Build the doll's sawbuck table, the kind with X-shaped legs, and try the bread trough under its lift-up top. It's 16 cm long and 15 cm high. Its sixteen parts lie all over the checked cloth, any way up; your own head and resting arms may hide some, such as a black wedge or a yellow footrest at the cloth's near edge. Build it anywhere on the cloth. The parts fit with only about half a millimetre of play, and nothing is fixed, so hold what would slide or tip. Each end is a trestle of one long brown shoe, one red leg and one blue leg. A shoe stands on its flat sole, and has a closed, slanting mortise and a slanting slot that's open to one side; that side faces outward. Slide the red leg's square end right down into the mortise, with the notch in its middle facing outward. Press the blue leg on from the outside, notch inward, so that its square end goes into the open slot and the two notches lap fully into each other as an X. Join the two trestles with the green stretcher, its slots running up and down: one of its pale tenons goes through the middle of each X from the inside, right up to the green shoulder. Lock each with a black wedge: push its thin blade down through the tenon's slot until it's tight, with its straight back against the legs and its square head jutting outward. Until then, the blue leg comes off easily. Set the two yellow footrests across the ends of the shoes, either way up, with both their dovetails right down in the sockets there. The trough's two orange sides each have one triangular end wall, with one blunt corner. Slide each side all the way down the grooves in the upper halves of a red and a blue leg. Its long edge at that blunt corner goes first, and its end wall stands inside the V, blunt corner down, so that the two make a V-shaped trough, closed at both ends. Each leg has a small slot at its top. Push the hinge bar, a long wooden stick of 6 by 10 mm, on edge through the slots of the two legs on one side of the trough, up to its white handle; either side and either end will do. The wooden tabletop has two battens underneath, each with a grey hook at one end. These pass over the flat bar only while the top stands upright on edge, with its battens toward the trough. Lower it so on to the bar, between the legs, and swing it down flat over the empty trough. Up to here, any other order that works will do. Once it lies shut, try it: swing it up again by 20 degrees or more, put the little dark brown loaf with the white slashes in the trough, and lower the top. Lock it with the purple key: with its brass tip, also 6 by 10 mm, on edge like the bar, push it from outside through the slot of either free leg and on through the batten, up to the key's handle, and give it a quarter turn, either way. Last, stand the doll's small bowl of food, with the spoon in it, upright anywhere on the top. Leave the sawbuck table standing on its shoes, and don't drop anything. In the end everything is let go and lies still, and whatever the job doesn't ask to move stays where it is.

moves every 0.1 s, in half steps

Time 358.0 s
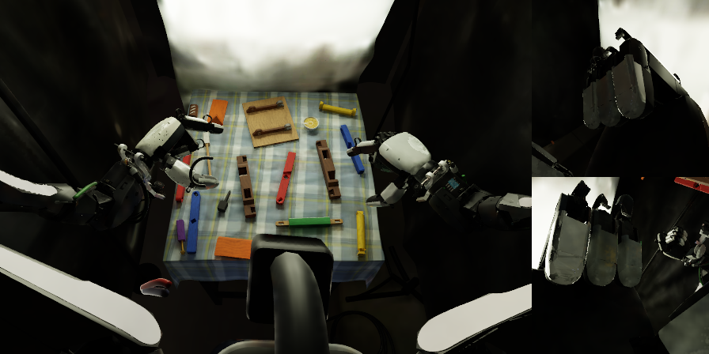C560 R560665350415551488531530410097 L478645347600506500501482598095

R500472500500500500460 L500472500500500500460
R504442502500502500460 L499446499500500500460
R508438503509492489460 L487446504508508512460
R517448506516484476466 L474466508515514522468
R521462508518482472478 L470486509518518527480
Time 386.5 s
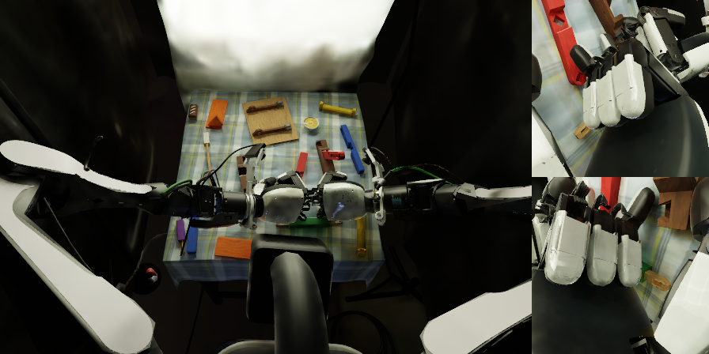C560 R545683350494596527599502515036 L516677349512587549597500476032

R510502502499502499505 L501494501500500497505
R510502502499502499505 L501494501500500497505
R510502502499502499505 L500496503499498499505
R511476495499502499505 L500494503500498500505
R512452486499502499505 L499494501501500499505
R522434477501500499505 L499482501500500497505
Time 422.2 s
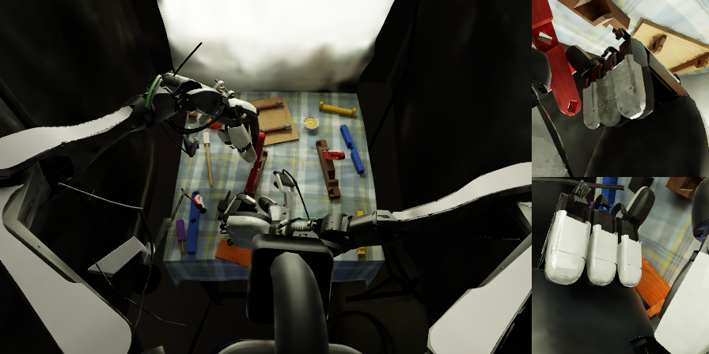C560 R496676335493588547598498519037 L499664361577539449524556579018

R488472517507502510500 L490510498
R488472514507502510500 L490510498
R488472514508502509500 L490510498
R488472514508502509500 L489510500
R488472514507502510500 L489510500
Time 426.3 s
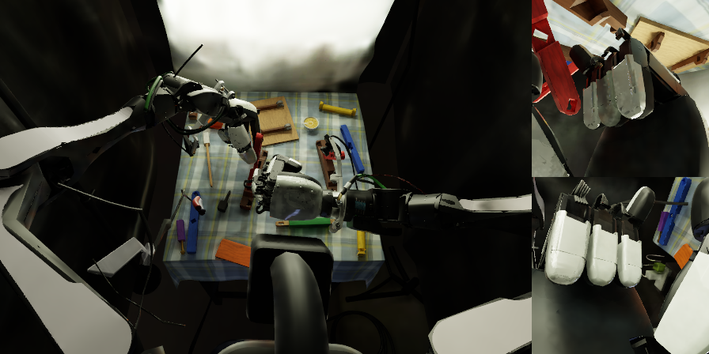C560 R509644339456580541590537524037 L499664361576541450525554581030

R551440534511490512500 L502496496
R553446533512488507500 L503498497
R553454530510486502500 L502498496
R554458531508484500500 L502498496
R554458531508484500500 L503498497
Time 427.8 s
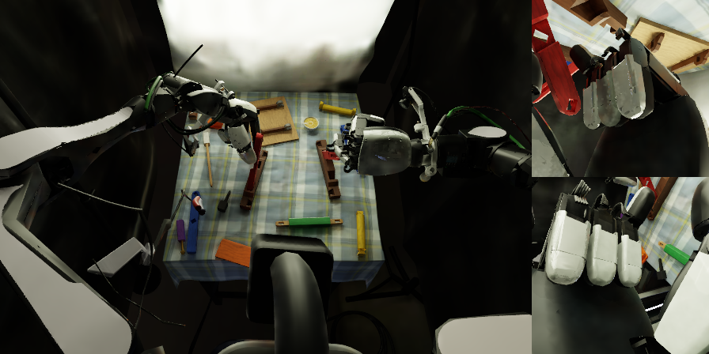C560 R549639358471587540594519527037 L499664361576541450525554581031

R559514519502506490500
R535502511
R527516508497500494500 L503498497
R524534508495498494500
R531546512493500490500
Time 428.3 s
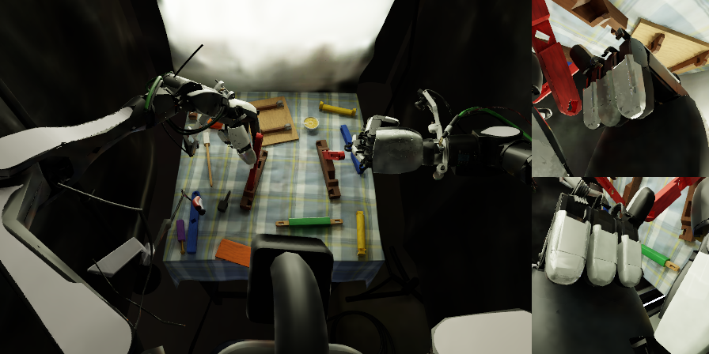C560 R561647362483591539598510519037 L499664361576541449524554580031

R520556506492496491500
R506560503490494493500
R500568500489492494500
R490540498494492500500
R487536498493492501500
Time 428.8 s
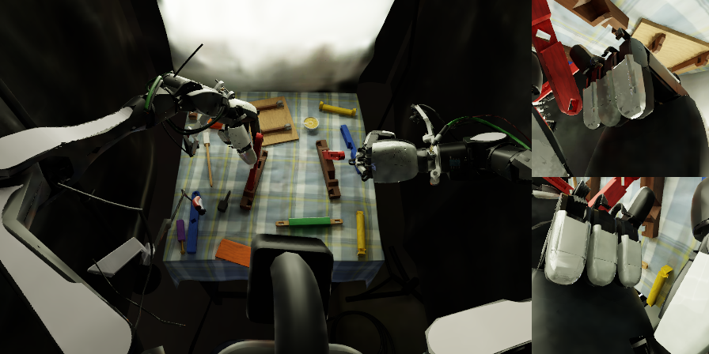C560 R567662364493595531599502517036 L499664361576540449525555580031

R487534498493492501500
R489534500496492501500
R486528497496492501500
R485522495497492503500
R483510497498492504500
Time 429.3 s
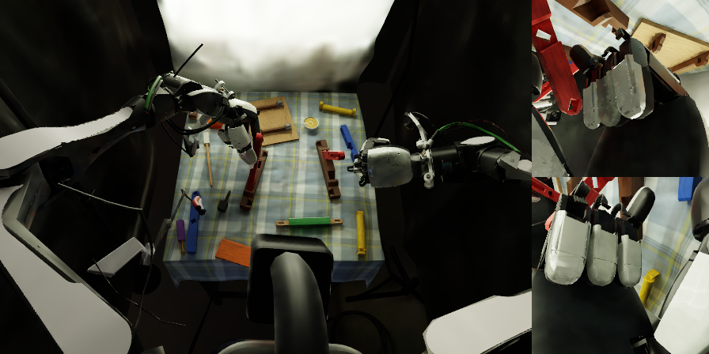C560 R568672365496596526598499517036 L499664361576540449525555580031

R484506498498492504500
R483502499500494506500
R483502499500494506500
R482504498500492506500
R483502499500492506500
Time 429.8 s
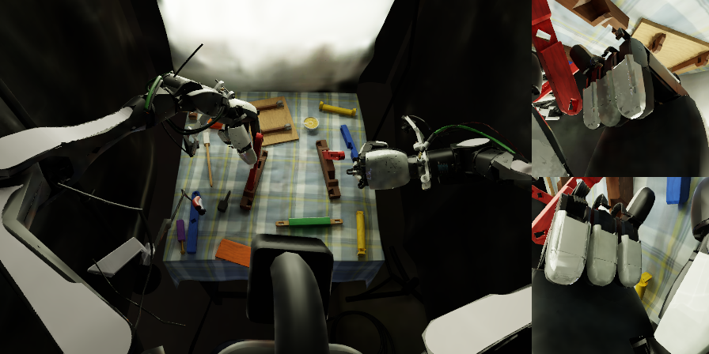C560 R569676365498597525598498517036 L499664361576540449525555580031

R483502497500494506500
R480496497500494506500
R480490497501492507500
R482486498503492506500
R483486499503494506500
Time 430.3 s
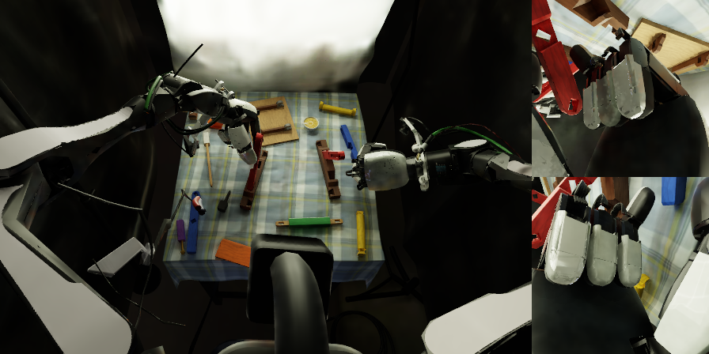C560 R569677365498597524598498517036 L499664361576540449525555580031

R482484498501494507500
R482484498501492507500
R482484498504492507500
R482486498503494506500
R482486495501494507500
R482484498501494507500
R480484497501492507500
R480484497503492509500
R482484495503492509500
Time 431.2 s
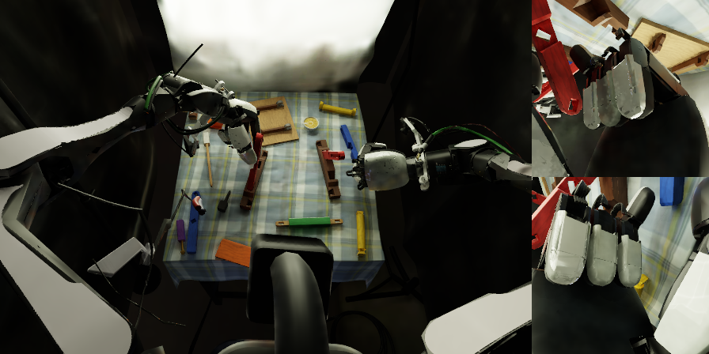C560 R569677365498597524598497517036 L499664361576540449525555580031

R482486495501492507500
R480486497501494507500
R482484498501494507500
R476494501503492509500
R473500503505490509500
R470506503503490509500
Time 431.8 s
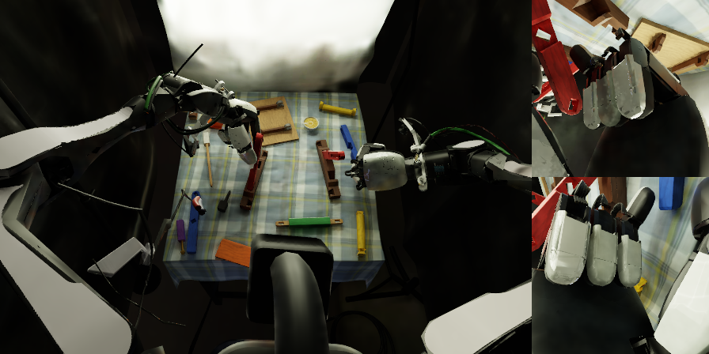C560 R568679366498597525598498518036 L499664361576540449525555580031

R470504500501490510500
R470500500503492509500
R473498501503492509500
R473498501503490509500
R474498502503490509500
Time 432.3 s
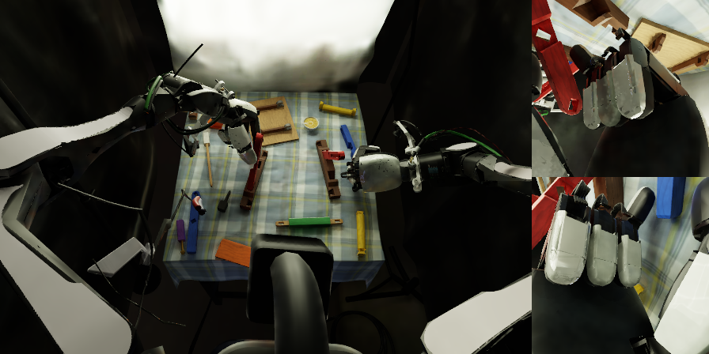C560 R566682367496597525598499520036 L499664361576540449525555580031

R476494501503492509500
R476490498503492509500
R479486498503492509500
R482484498503494509500
R482484498501494507500
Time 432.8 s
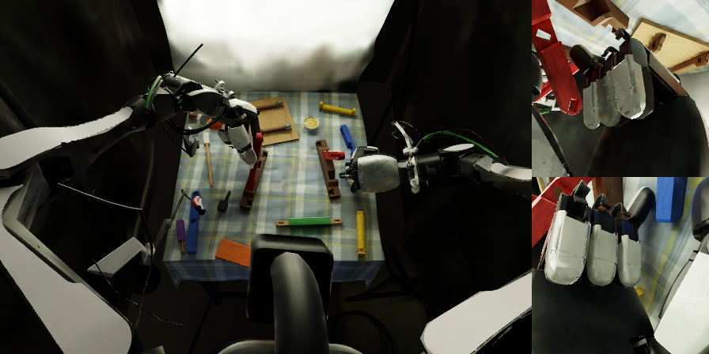C560 R566683367495597526598500520036 L499664361576540449525555580031

R483484497501494507500
R482484498503492509500
R480484497503492506500
R482484498503494506500
R482482498503494509500
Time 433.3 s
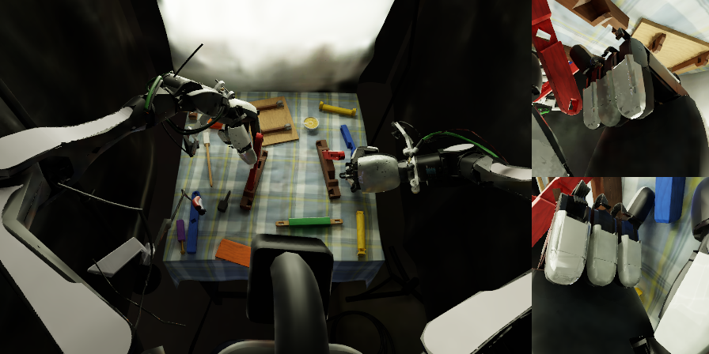C560 R566683368495597526598499520036 L499664361576540449525555580031

R480484497501494507500
R480484497501492507500
R480484497503492509500
R482484498503494509500
R482484498501494507500
R482484498503494506500
R482482498503492506500
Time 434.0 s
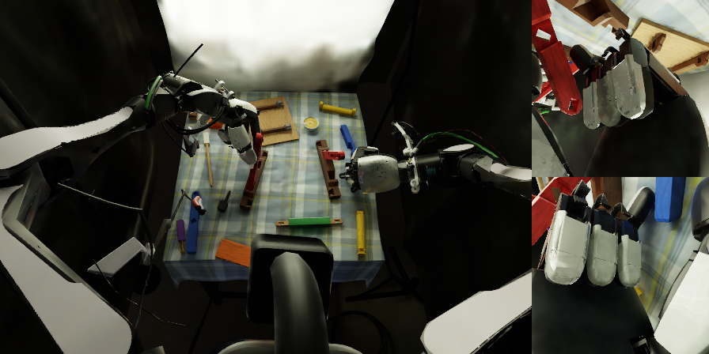C560 R566683367495597526598499520036 L499664361576540449525555580031

R482482498501494507500
R479482498503494509465
R480484497503492509465
R480484497501492507480
R480484497501494507490
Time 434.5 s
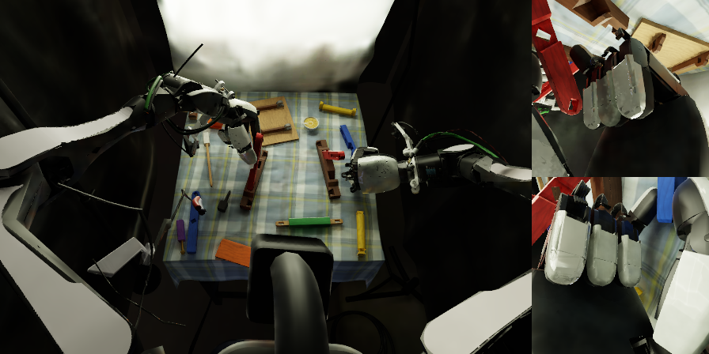C560 R566683367495597526598500520013 L499664361576540449525555580031

R480482499503494509490
R482484498503492509490
R482484498503492506490
R482484498503494506490
R480482497503494509490
R480482497501494507490
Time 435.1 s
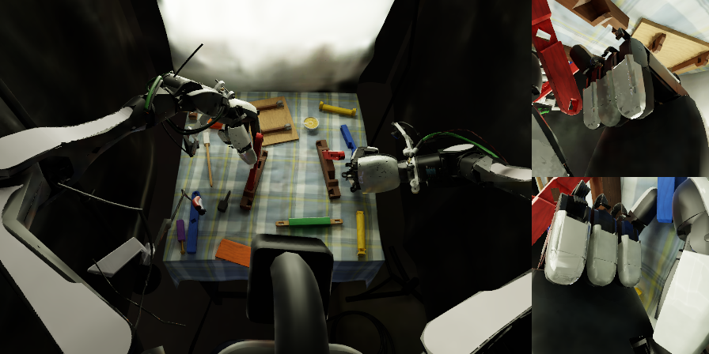C560 R566683367495597526598499520013 L499664361576540449525555580031

R480484497501492507490
R477484496503492509490
R479484498503494509490
R480484497501494507490
R482482498501492507490
R480482497503492509490
R482482498503494509490
R482484498501494507490
R479482498501492507490
R480458497504494510490 L481492512
R483436497505498514490 L462484524
R482424495499504520490 L440486524
R483422497495508524490 L425494516500494500500
R482428498495508524490 L425498508499494499500
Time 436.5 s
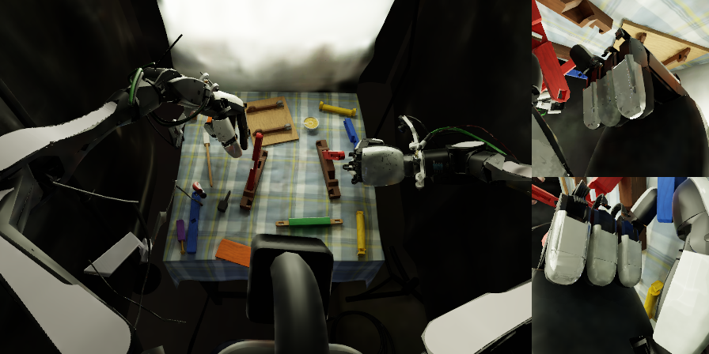C560 R565674367489597522599509513013 L489662364576540448526554580031

R482432495494508525490 L422504499
R480434494492510527490 L421508495
R480440494495506524490 L432508495
R480436494492508527490 L445506497500494500500
R478432494489512532490 L455504496
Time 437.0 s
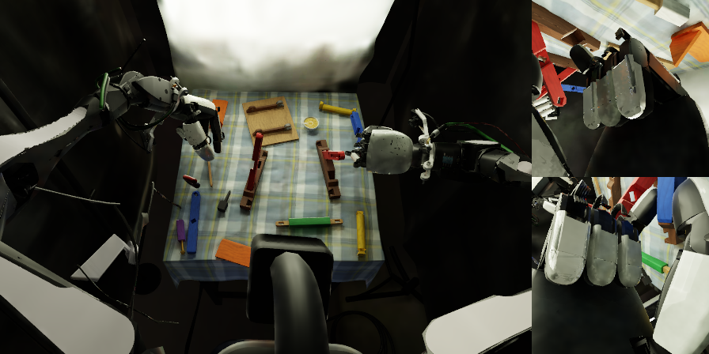C560 R564664366475596514596526496013 L474664362576540449525554580031

R475426494488512536490 L475476496506496495500
R475430491488510536490 L493446498510494488500
R473432489488510536490 L500442503515482486500
R472436488486508535490 L498452504516470488500
R471440486486506535490 L490464504520468489500
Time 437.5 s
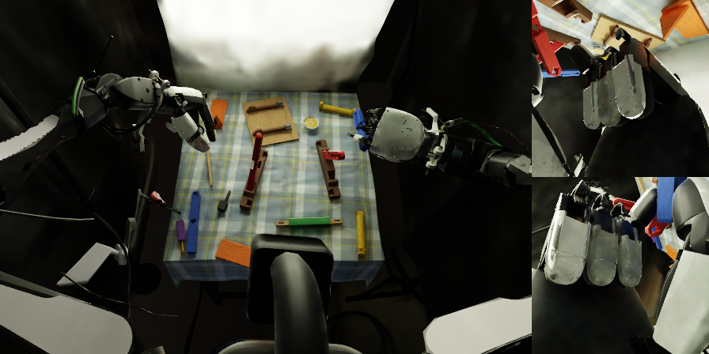C560 R560654365452588503585547475013 L473653363587535466517544588031

R469442488488506536490 L487470501522470491500
R466444488488506536490 L490470504522470488500
R465446486486504538490 L491470503522472488500
R464448485486502538490 L493466504523476484500
R467450485488502536490 L491466505526480484500
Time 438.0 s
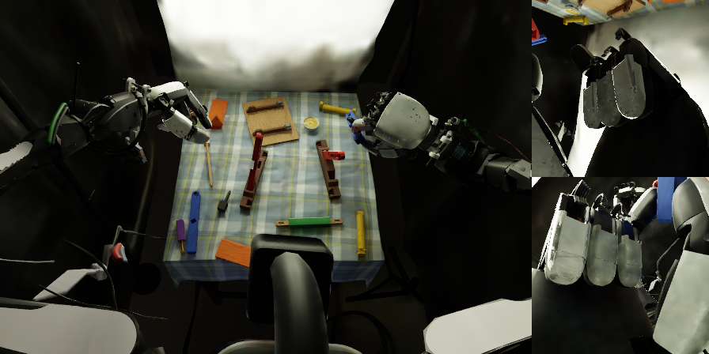C560 R555645363430571494566561457013 L472645365597524494499528596031

R465452483488502536490 L494468505520486481500
R465452483486502538490 L494476503516494485500
R462454483486502538490 L497478503513498485500
R461456485486502538490 L494486503514502492500
R462456483485500539490 L493496501510502499500
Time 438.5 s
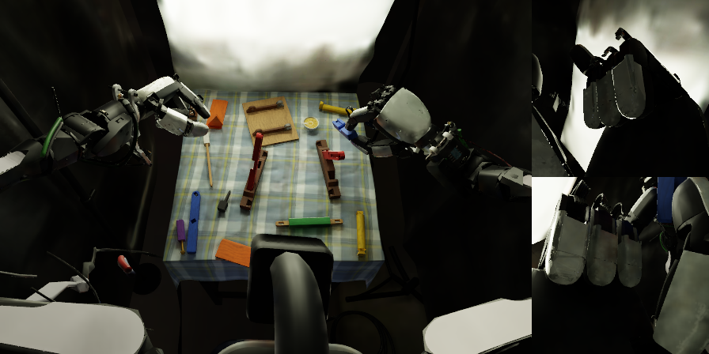C560 R549639360413547488544566440013 L472639366599511502496518598031

R464456485486500538490 L496496501
R465458486488500536490
R465458483486500538490
R465460483487500539490
R465460483487500539490
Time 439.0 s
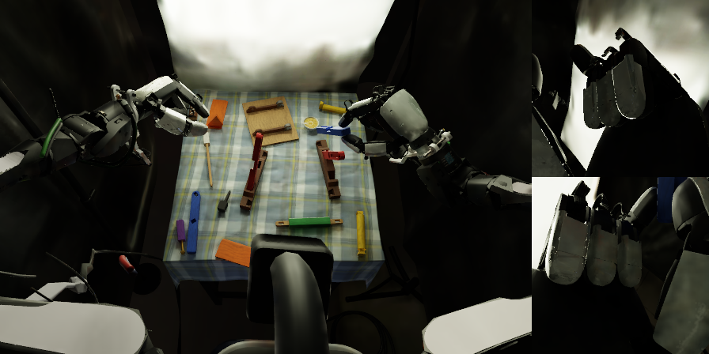C560 R544634358403519486523562425013 L472639366599510502496517598031

R465460483486498538490
R465460483486498538490
R467460485487500539490
R467460485487500539490
R467458485487500539490
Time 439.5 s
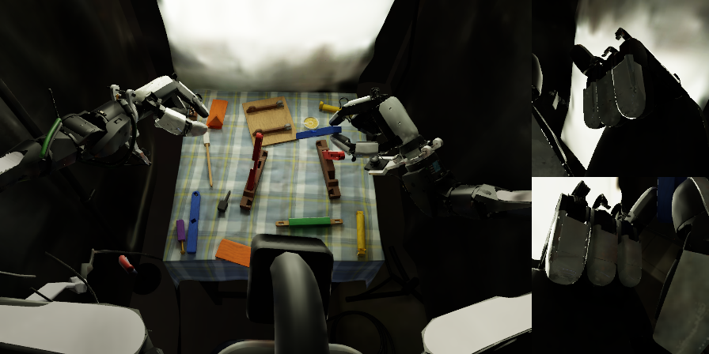C560 R538630355402488487505550413013 L472639366599510502496517598031

R467456485487500539490
R468456486490500539490
R469456485490500539490
R469456485489498541490
R469456485489498541490
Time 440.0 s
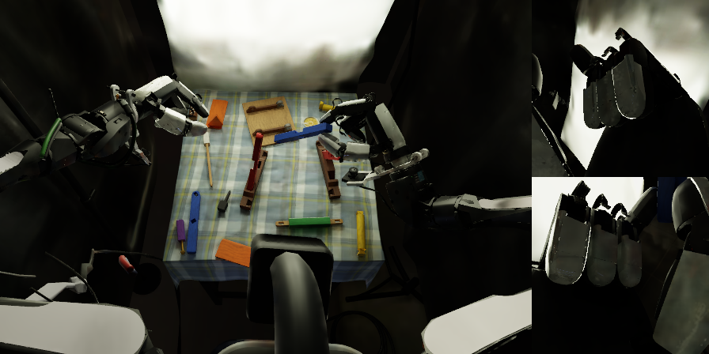C560 R532626352409458493493531405013 L472639366599510502496517598031

R469456485489500538490
R469456485487500539490
R471454484489498541490
R472454485489498541490
R472452488490500539490
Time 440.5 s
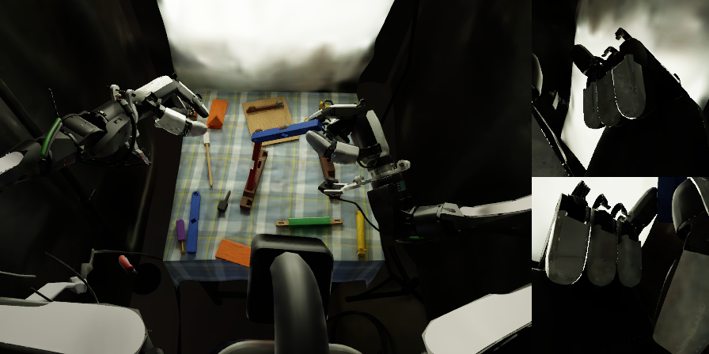C560 R526622350425434503487510401013 L472639366599510502496517598031

R471450489490500539490
R467458500492500541490
R466466513493500542490
R460478527493502542490
R455488534492504541490
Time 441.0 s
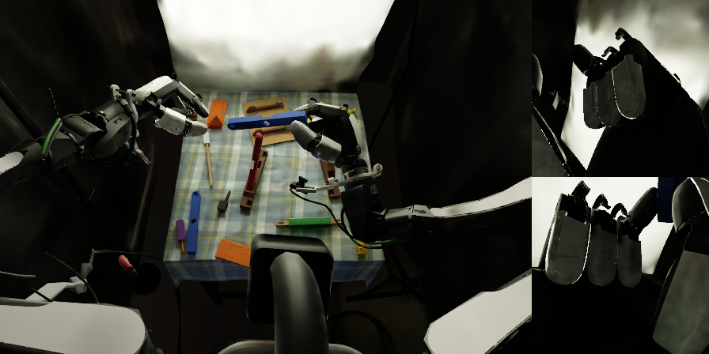C560 R518619353449415515488490401013 L472639366599510502496517598031

R454494538502504528490
R454494535511504514490
R464492534514506509490
R471488527514506509490
R479486522512506507490
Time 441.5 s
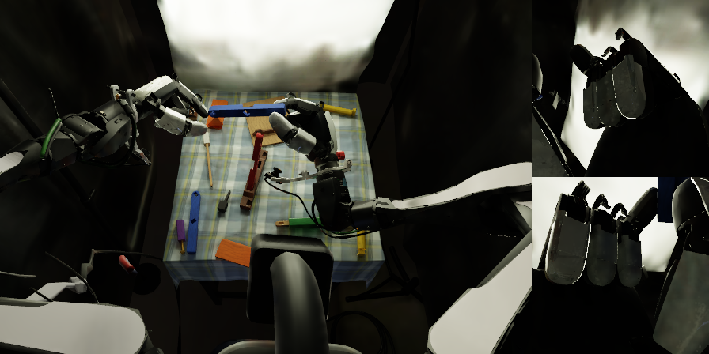C560 R509623360456411515488489401013 L472639366599510502496517598031

R487480515511506506490
R493478512511506506490
R494478514511506506490
R494480514511508506490
R494480514510508505490
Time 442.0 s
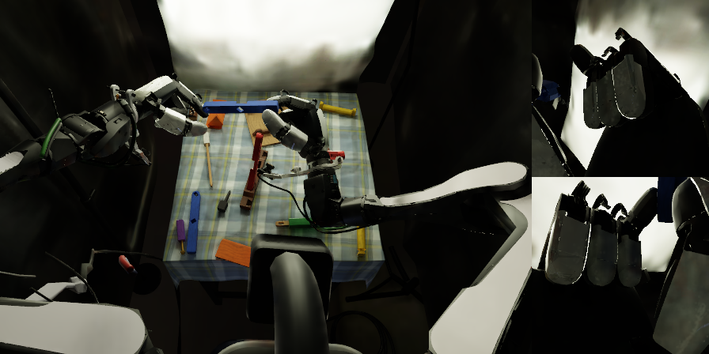C560 R506624363458411514487490401013 L472639366599510502496517598031

R494478511511506503490
R495476513513506505490
R500476508510506505490
R501476504510506505490
R504474502510504505490
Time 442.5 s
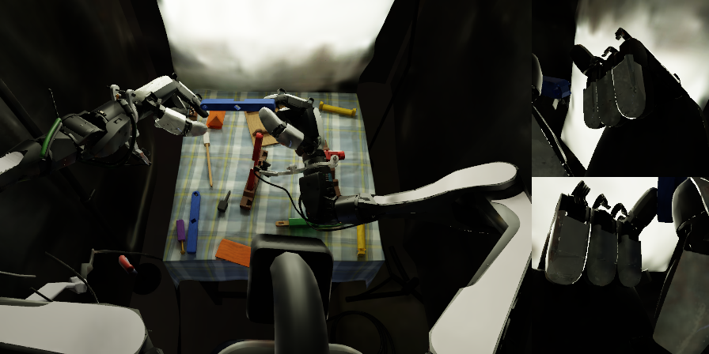C560 R505625365458410514486491401013 L472639366599510502496517598031

R504474502508504503490
R507474502508506503490
R507472502510506505490
R507472502510506505490
R506474503510506502490
R507474502510506502490
R507472502510506505490
R507472502510506505490
R507474502510506505490
R506474500508504503490
R506474503508506503490 L501490504503504492500
R507474502508506503490 L500480508506506483500
R507472502510504505490 L495484510512508489500
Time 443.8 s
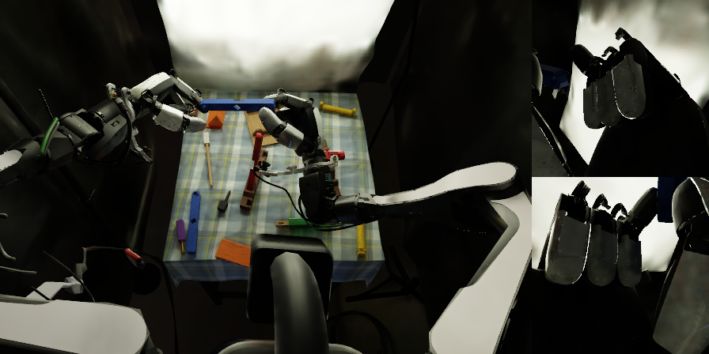C560 R505625365458410514486491401013 L472635367600502501499515599031

R507472502510504505490 L498488507509506489500
R506474503508506503490 L504476507508512479500
R504474502508506503490 L504466510509520472500
R506472500510506505490 L507472510511518479500
R506472500510506505490 L512482507506514486500
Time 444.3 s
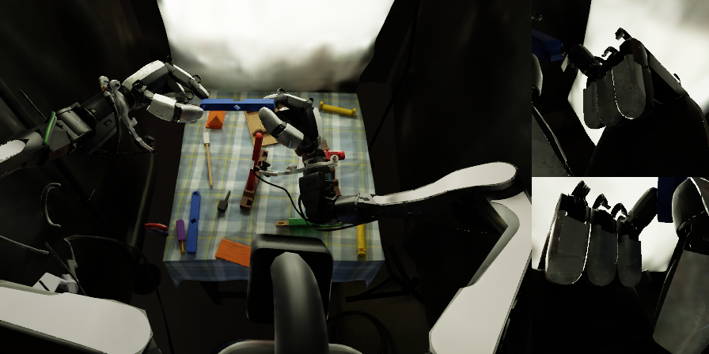C560 R505625365458410514486491401013 L472628368598483490512508599031

R507474502510506502490 L513492502503508492500
R507474502510504502490 L508502500
R507474502510504505490
R506474503510506505490
R504474502508506503490
R507474502508506503490
R507472502510506505490
R507474502510506505490
R507474502508506503490
R506474500508504503490
R506472500510504505490
R507474502510506505490
R506474503508506503490
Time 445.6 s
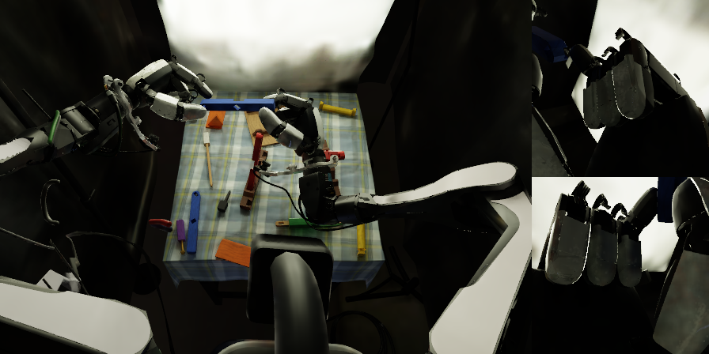C560 R505625365458410514486491401013 L474628368597481487515506599031

R504474502508506503490 L511500498499502501493
R506472500508504503490 L520500495499504501493
R507472502510504505490 L524500494
R507472502510506505490 L523502492
R506474503508506503490 L520502492497504500500
